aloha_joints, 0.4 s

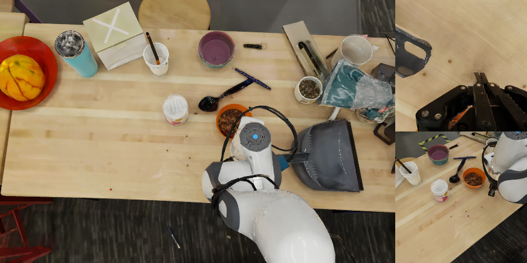R joints -7 11 8 -144 -5 156 -25, 464 15 24, 0 -1 -100, -50 86 -1, 4. Camera 303 148 1130, 22 0 -98, -1 -100 0
[-0.127, 0.189, 0.144, -2.512, -0.093, 2.725, -0.430, 0.04]

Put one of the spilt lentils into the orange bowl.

[-0.100, 0.225, 0.148, -2.211, -0.056, 2.452, -0.304, 0.00]
